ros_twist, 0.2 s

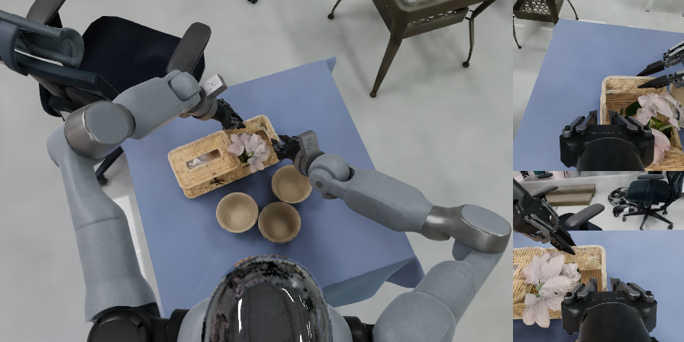R 588 -20 80, 64 41 -65, 48 -88 -9, 24. L 632 81 86, 20 -48 -85, -89 -46 5, 21. Camera -28 8 1307, 38 2 -92, 4 -100 -1

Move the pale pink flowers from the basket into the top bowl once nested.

right_twist: {linear: {x: -0.086, y: -0.056, z: 0.100}, angular: {x: 0.01, y: 0.01, z: -0.01}}
right_gripper: {position: 0.026}
left_twist: {linear: {x: -0.022, y: 0.059, z: 0.113}, angular: {x: 0.00, y: -0.01, z: 0.00}}
left_gripper: {position: 0.022}
